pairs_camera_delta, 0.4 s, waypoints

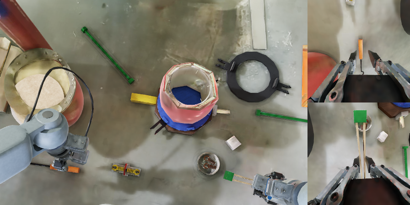R 325 256 1107, -21 8 97, 28 -95 14, 18. L -278 199 1141, -5 45 89, -18 87 -45, 35. Camera 1247, 0 -23 -97

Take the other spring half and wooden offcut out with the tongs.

R: position x=+5 y=+26 z=+26 rotation rx=-4.0 ry=+5.8 rz=-5.7 grip=-18 | L: position x=-13 y=+20 z=+42 rotation rx=-1.3 ry=-3.0 rz=-0.6 grip=+1
